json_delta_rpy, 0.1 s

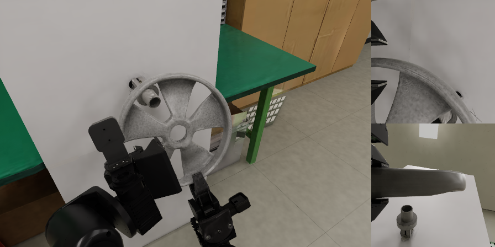R 523 -220 21, 46 0 89, 85 -29 -44, 38. L 607 -75 114, 86 -30 -42, -24 -95 19, 50. Camera 189 81 559, 60 -49 -63, -63 -78 0

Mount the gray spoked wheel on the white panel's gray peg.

{"right": {"grip": 0.00}}
